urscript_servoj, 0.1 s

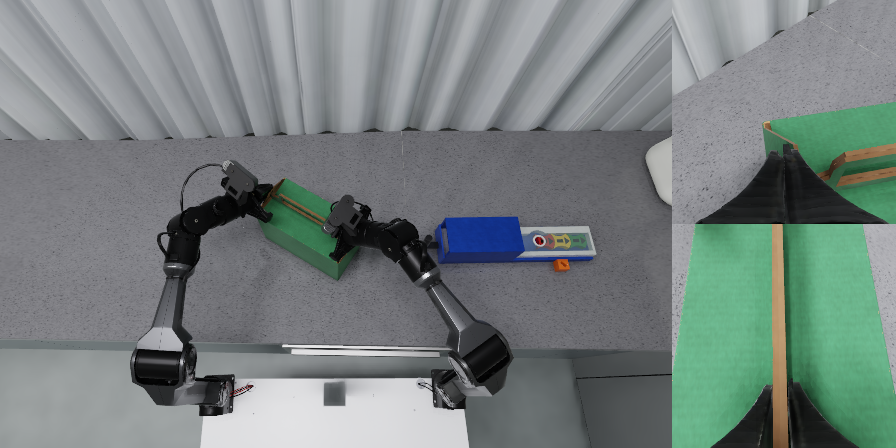R joints 34 93 -92 21 54 -29, 348 -9 170, 37 55 -75, 84 -55 1, 5. L joints -5 93 -88 -45 47 56, 443 145 209, 63 -56 -54, -67 -74 -2, 0. Camera -1 -4 1056, 38 -1 -92, -3 -100 0
servoj([0.5945, 1.6293, -1.6034, 0.3658, 0.9347, -0.5044]) # right
rq_move(241) # right
servoj([-0.0920, 1.6252, -1.5316, -0.7918, 0.8219, 0.9849]) # left
rq_move(255) # left

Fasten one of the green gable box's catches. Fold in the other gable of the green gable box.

servoj([0.5857, 1.6268, -1.5832, 0.3740, 0.9407, -0.5118]) # right
rq_move(255) # right
servoj([-0.1225, 1.6129, -1.4784, -0.7855, 0.7684, 0.9711]) # left
